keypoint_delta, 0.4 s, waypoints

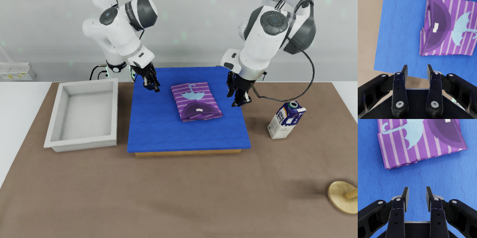R -90 686 662, 38 92 1, 1 0 -100, 32. L 209 630 542, -7 99 13, -29 -14 95, 42. Camera 882, 1 81 58, 100 -1 0

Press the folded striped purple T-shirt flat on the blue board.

R500500500500501505500500496 L544488530514509485515497474
